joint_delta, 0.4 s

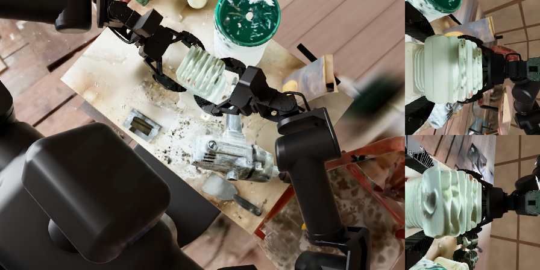R joints -41 -44 53 -116 -35 28 48, 356 63 255, -12 89 -44, 99 14 1, 98. L joints -59 79 -81 -126 53 8 -31, 353 86 255, 13 -87 -48, -99 -14 -1, 96. Camera 160 -88 1017, 10 8 -99, 62 -78 0

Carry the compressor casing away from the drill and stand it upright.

R515565526502542508467459 L539572472523466390477459
